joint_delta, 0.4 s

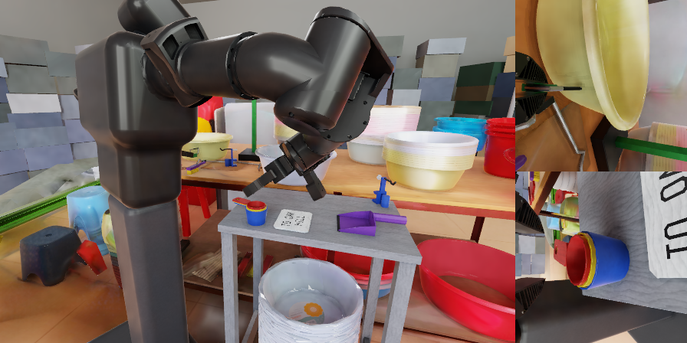R joints -128 -97 152 -130 149 5 -61, 213 -188 99, -25 73 -63, -94 -34 -2, 49. L joints -48 92 -106 -104 80 -44 22, 436 523 58, 94 12 -31, 13 -99 0, 9. Camera -275 -706 360, 68 68 -28, 71 -71 0

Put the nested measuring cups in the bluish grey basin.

R539725518640470702506534 L500500500500500500500491
